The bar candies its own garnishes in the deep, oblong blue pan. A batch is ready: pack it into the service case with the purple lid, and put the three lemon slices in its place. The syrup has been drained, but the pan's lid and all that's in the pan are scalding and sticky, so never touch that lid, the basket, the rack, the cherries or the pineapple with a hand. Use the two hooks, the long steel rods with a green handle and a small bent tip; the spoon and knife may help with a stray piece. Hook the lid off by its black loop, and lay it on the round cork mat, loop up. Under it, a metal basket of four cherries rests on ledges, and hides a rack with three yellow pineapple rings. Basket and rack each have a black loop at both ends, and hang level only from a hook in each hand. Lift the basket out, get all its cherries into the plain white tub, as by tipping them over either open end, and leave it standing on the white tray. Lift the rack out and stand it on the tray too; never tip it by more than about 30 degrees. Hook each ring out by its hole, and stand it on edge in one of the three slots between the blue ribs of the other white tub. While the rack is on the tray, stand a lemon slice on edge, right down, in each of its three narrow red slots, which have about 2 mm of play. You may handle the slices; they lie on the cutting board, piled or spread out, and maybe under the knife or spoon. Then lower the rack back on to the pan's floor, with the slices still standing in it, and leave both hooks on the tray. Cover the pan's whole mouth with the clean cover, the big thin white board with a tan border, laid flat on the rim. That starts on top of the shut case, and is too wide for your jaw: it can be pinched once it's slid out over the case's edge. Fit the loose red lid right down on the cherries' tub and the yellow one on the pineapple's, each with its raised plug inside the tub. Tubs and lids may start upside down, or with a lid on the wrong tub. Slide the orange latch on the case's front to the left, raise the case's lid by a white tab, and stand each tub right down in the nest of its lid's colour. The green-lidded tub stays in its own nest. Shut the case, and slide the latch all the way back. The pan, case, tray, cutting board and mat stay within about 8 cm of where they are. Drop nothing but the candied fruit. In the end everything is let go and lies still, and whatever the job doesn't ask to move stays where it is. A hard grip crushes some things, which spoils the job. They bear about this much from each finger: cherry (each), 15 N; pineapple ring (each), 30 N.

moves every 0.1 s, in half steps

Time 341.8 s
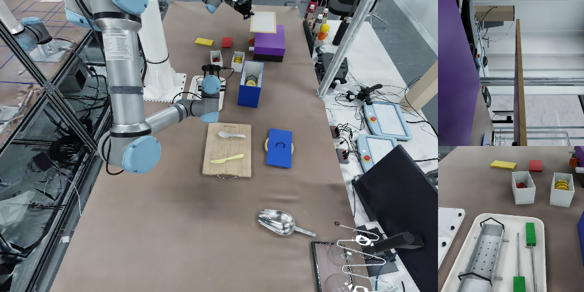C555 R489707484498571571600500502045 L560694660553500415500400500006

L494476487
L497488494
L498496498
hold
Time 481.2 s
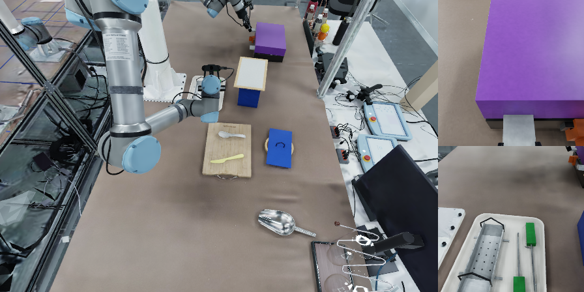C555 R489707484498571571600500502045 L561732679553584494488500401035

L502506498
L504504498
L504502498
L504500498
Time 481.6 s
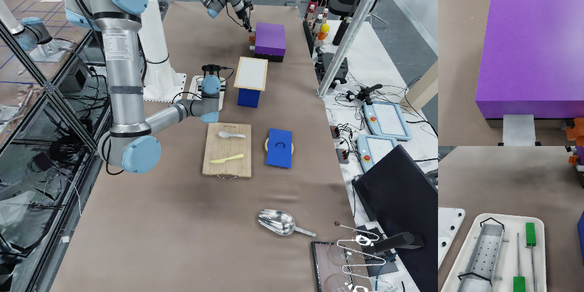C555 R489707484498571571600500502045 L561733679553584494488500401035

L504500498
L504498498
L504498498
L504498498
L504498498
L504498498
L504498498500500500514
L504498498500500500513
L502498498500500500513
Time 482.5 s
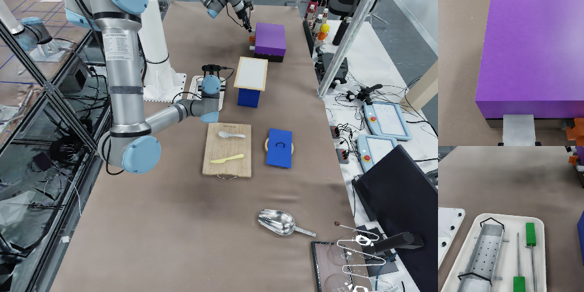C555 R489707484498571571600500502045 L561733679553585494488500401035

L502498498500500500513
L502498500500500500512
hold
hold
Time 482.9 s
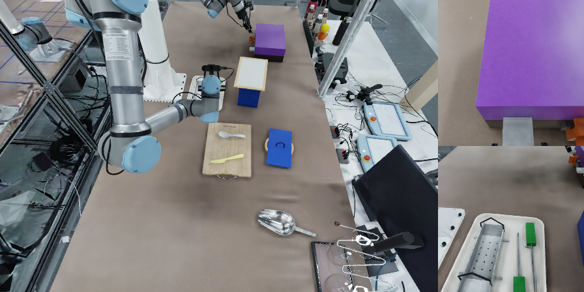C555 R489707484498571571600500502045 L562733679553585494488500401048

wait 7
L486478500
L472456500
L470456500
L472462500
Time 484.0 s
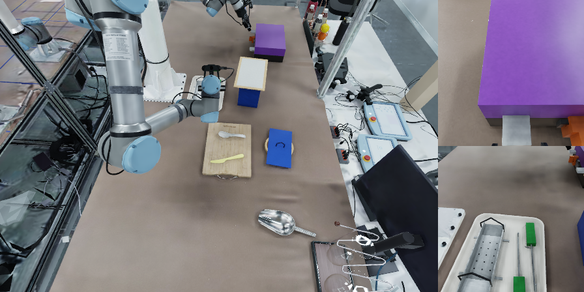C555 R489707484498571571600500502045 L560729679553584494488500401048

L479474495
L485484492
L488492481500500502500
L490500471
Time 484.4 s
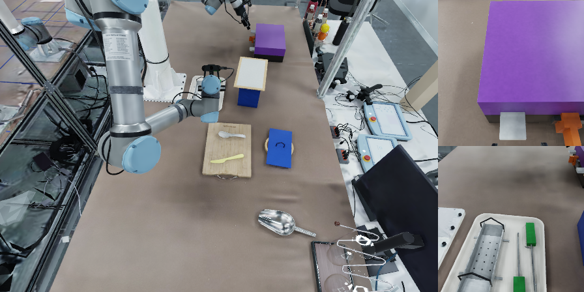C555 R489707484498571571600500502045 L558726678553584494488500401048

L493502473
L494506467
L495508462501500504500
L494510456
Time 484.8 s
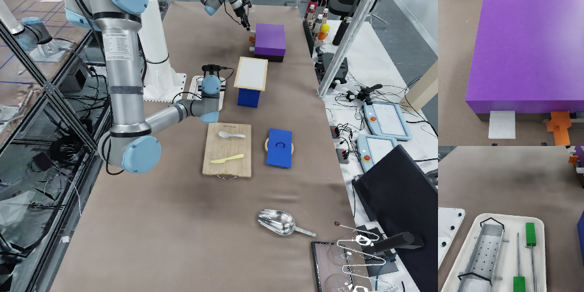C555 R489707484498571571600500502045 L557727674552585494488500401048

L494510456
L496512454
L496512454
L496512452500500502500
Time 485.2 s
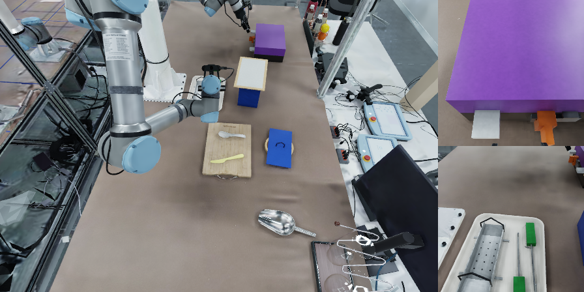C555 R489707484498571571600500502045 L557728669551586494488500401048

L496512456
L496512454501500504500
L496512454
L496512452
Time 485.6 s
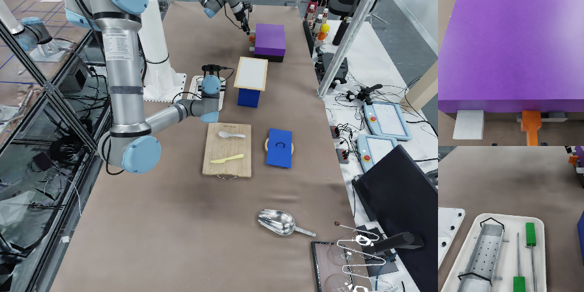C555 R489707484498571571600500502045 L556729663550586494488500401048

L497510460
L497512464
L500514470500500502500
L505520475
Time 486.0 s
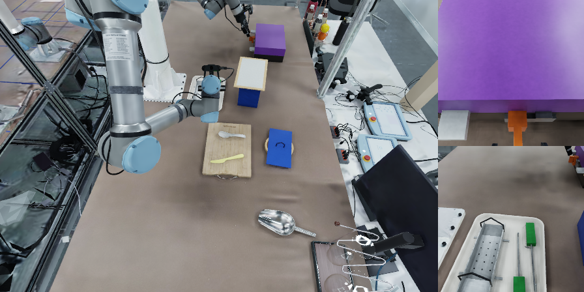C555 R489707484498571571600500502045 L556730659550587494488500401048

L507526479
L512534486
L517540492
L519542494
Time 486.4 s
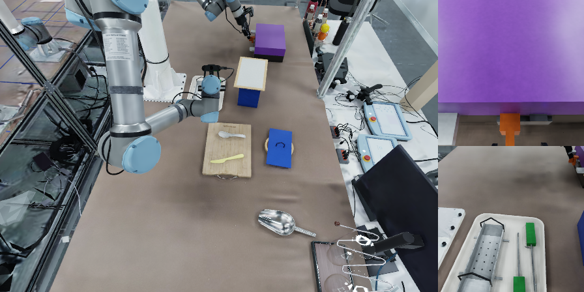C555 R489707484498571571600500502045 L557733657549587494488500401048

L520540496
L513532488
L508522481
L502514484
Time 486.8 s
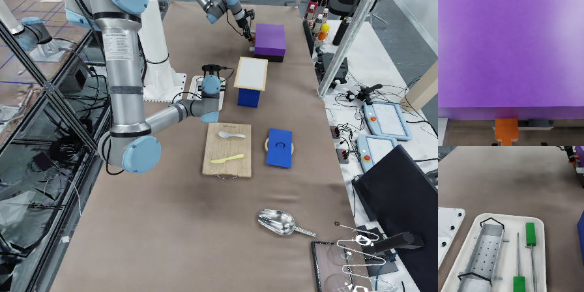C555 R489707484498571571600500502045 L560737655549587494488500401048

L499508480
L497506480
L496506480
L495504476
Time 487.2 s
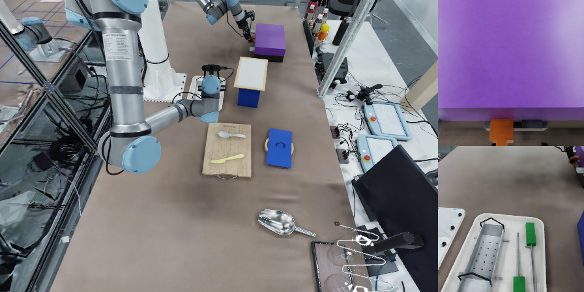C555 R489707484498571571600500502045 L560738653549587494488501401048

L495502476
L495502478
L496502480
L496502480
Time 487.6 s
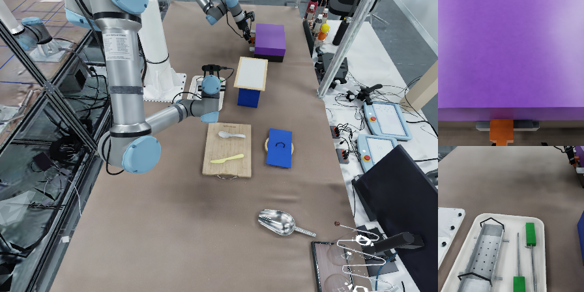C555 R489707484498571571600500502045 L559738651549587494488501401048

L496502482
L496502484
L496502484
L496502486
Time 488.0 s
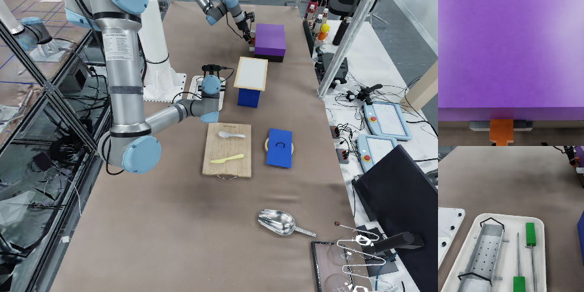C555 R489707484498571571600500502045 L559738649549587494488501401048

L496502486
L497502488
L497502490
L497502490
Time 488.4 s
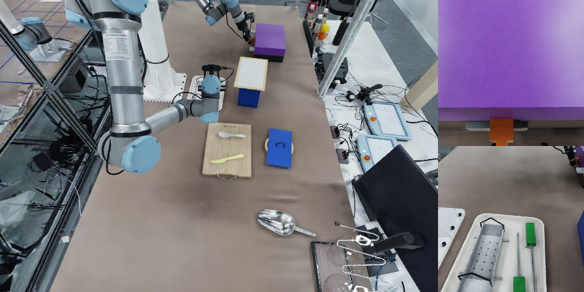C555 R489707484498571571600500502045 L559738648549587494488501401048

L497502490
L497502490
L497502490
L497500492
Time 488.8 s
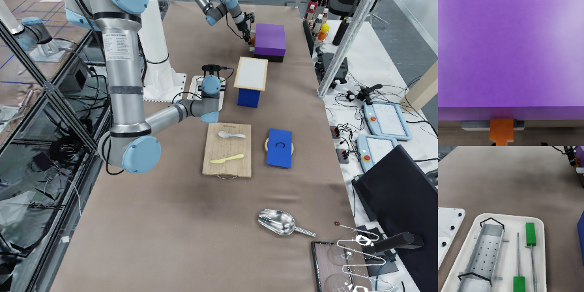C555 R489707484498571571600500502045 L559738647549587494488501401048

L497500492
L499500492
L499500492
L499500494
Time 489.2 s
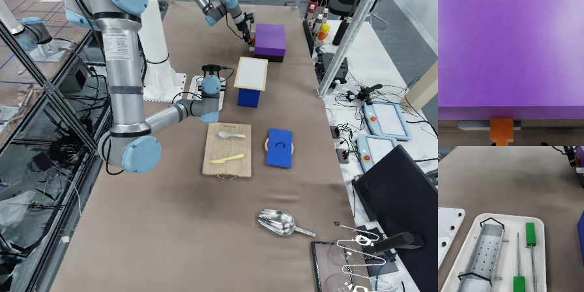C555 R489707484498571571600500502045 L559738646549587494488501401048

L499500496
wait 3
L492486503
L483470508
L479440509
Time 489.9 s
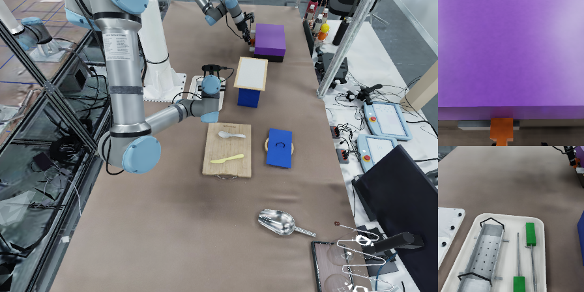C555 R489707484498571571600500502045 L558736645549587494488500401048

L477416511
L479390511
L479374511
L479362509
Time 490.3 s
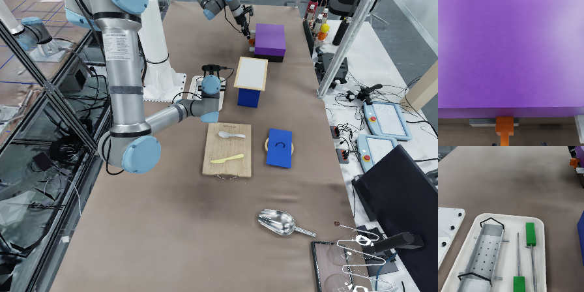C555 R489707484498571571600500502045 L555724646549587494488500401048

L479354509
L483388508
L489422507
L493456507
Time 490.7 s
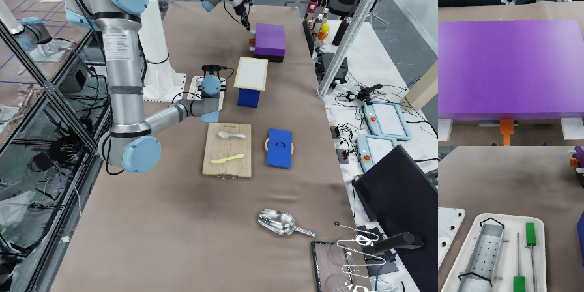C555 R489707484498571571600500502045 L553710646549587494488500401048

L497478506
L499490506
L499496506
L501498504
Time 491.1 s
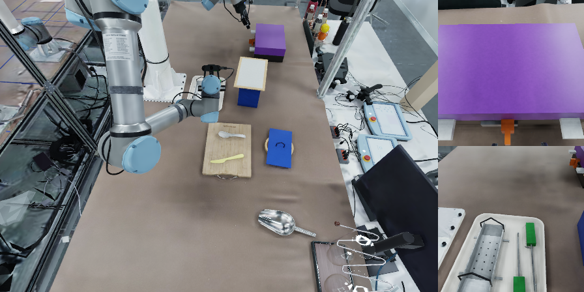C555 R489707484498571571600500502045 L553708646549587494488500401048

hold
hold
hold
hold
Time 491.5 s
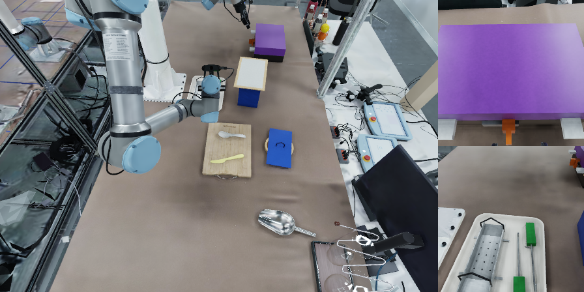C555 R489707484498571571600500502045 L553708647549587494488500401048

hold
hold
hold
hold
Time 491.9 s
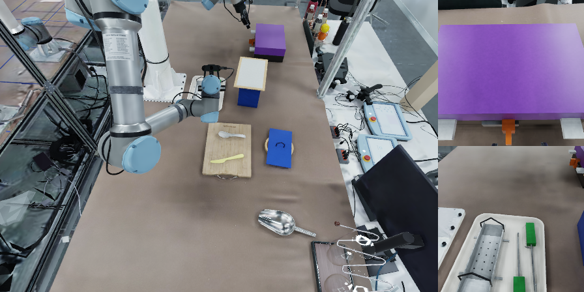C555 R489707484498571571600500502045 L553708647549587494488500401048

hold
hold
hold
hold
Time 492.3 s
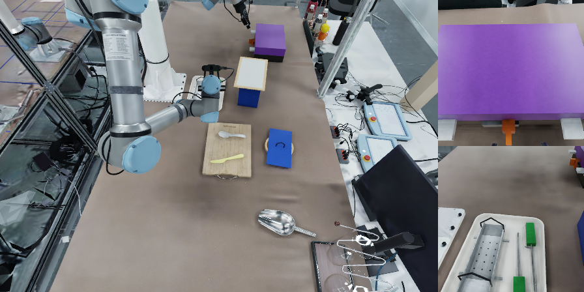C555 R489707484498571571600500502045 L553708647549587494488500401048

done
